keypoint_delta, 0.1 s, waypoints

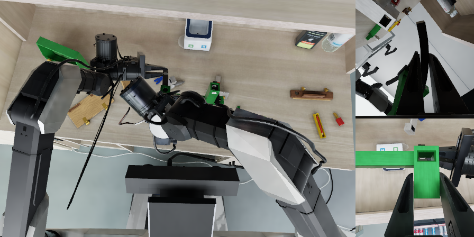R -34 633 215, -3 80 60, -100 -7 5, 26. L -44 710 318, 95 28 12, 9 -64 76, 8. Camera 830, 0 97 23, 100 0 0

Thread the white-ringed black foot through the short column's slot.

R501500500472498502524502499 L501503499499505491500495503
